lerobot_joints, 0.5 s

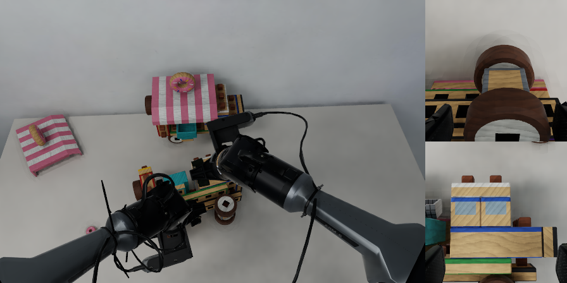R joints 47 101 -87 -18 57 39, 340 -17 187, 44 11 -89, 26 -97 1, 75. L joints -46 95 -62 13 55 112, 252 92 95, 21 6 -98, -24 97 0, 67. Camera 14 15 800, 54 -3 -84, -5 -100 0
{"right_j1.pos": 47.5, "right_j2.pos": 101.3, "right_j3.pos": -87.1, "right_j4.pos": -18.4, "right_j5.pos": 57.3, "right_j6.pos": 39.3, "right_grip.pos": 76, "left_j1.pos": -45.5, "left_j2.pos": 95.4, "left_j3.pos": -62.1, "left_j4.pos": 12.9, "left_j5.pos": 54.5, "left_j6.pos": 112.1, "left_grip.pos": 68}

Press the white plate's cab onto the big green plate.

{"right_j1.pos": 47.3, "right_j2.pos": 101.1, "right_j3.pos": -86.8, "right_j4.pos": -18.5, "right_j5.pos": 56.5, "right_j6.pos": 39.8, "right_grip.pos": 76, "left_j1.pos": -45.3, "left_j2.pos": 95.3, "left_j3.pos": -61.8, "left_j4.pos": 13.5, "left_j5.pos": 54.3, "left_j6.pos": 111.4, "left_grip.pos": 10}
